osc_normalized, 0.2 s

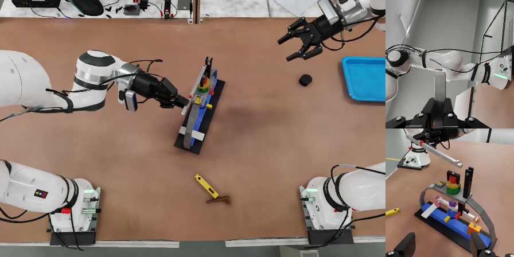R 447 -284 401, -21 80 -57, 97 26 1, 69. L 250 60 388, -47 -88 -1, -18 11 -98, 14. Camera -88 36 1046, 36 0 -93, -1 -100 0

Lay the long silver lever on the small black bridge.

[0.000, 0.000, 0.000, 0.000, 0.000, 0.000, -0.59, 0.003, -0.001, -0.001, 0.000, 0.000, 0.000, 1.00]
